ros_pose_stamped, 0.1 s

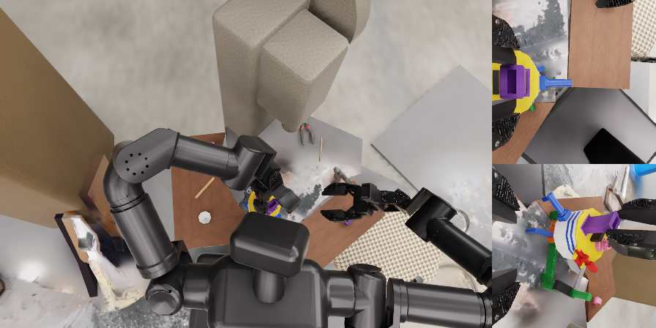R 281 -200 181, 6 82 -57, 100 -8 0, 54. L 255 -22 227, -21 -19 -96, -69 73 1, 40. Camera 20 58 1302, 32 1 -95, 6 -100 1
right_pose: {position: {x: 0.2808, y: -0.2001, z: 0.1815}, orientation: {x: -0.653, y: -0.601, z: -0.338, w: 0.314}}
right_gripper: {position: 0.0536}
left_pose: {position: {x: 0.2553, y: -0.0224, z: 0.2270}, orientation: {x: 0.367, y: -0.919, z: 0.050, w: 0.132}}
left_gripper: {position: 0.0395}

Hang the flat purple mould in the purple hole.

right_pose: {position: {x: 0.2806, y: -0.2000, z: 0.1814}, orientation: {x: -0.653, y: -0.601, z: -0.337, w: 0.314}}
right_gripper: {position: 0.0547}
left_pose: {position: {x: 0.2548, y: -0.0217, z: 0.2196}, orientation: {x: 0.367, y: -0.920, z: 0.048, w: 0.133}}
left_gripper: {position: 0.0000}
